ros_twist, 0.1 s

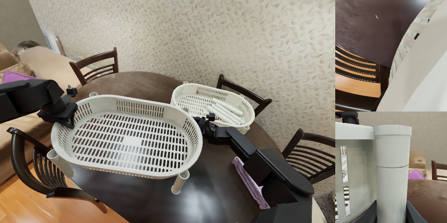R 514 -256 268, 37 91 18, 93 -37 0, 26. L 497 185 286, -2 -15 -99, -25 -96 15, 11. Camera 103 -52 776, 67 -20 -71, -15 -98 14

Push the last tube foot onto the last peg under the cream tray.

right_twist: {linear: {x: 0.000, y: 0.000, z: 0.000}, angular: {x: 0.00, y: 0.00, z: 0.00}}
right_gripper: {position: 0.000}
left_twist: {linear: {x: -0.007, y: -0.005, z: -0.003}, angular: {x: -0.28, y: 0.12, z: 0.00}}
left_gripper: {position: 0.000}
